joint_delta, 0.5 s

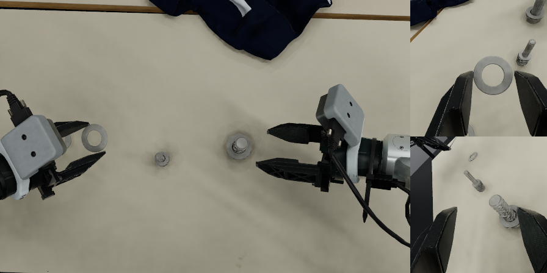R joints -46 -50 21 12 60 47 57, 301 -74 93, 17 93 -33, 73 -34 -59, 52. L joints -40 75 -24 -1 -46 20 -50, 317 157 97, 39 -71 -59, -88 -47 -3, 35. Camera 241 10 683, 13 0 -99, -3 -100 0

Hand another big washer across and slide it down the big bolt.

R448550489660570550620501 L604390581407499308556465
